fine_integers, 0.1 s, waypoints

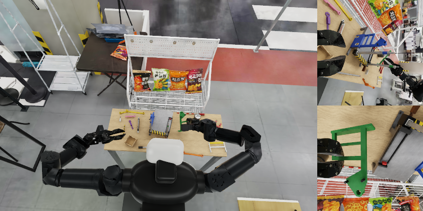R 515 -214 117, 57 24 -78, 79 9 60, 10. L 369 273 190, 38 -82 -42, -91 -42 0, 24. Camera -125 42 1408, 52 -1 -85, 2 -100 3
51511,-21394,11731,17420,20808,8376,998,36902,27333,19043,18928,-12092,12130,2371

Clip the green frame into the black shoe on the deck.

52966,-19333,12233,15274,21098,10606,0,36847,27429,19119,18912,-12159,12097,2368
